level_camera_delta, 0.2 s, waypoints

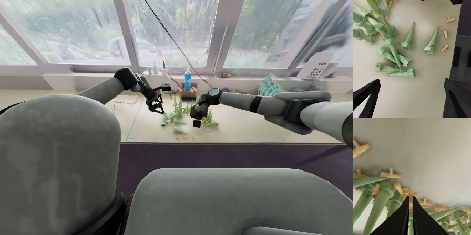R 156 490 472, 20 95 23, -95 13 27, 4. L -85 357 436, 46 88 9, 17 1 -98, 89. Base. Camera 531, 0 71 70, 100 0 0

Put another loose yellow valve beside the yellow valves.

R501500499500500499496 L500500500 B500500500
